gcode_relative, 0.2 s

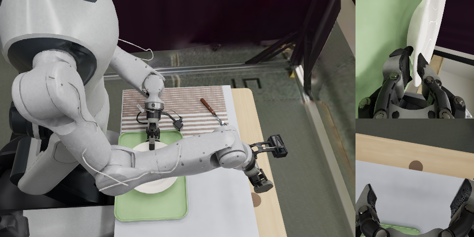R 554 -251 195, 56 8 -83, 16 -99 1, 121. L 200 -45 50, -7 -89 -44, -3 -44 90, 6. Camera 244 -753 1202, 5 59 -81, 100 -6 1

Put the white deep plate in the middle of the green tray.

T2 G91 G1 X0.6 Y-0.2 Z-5.5 A0.0 B-0.1 C-0.2 S0.0
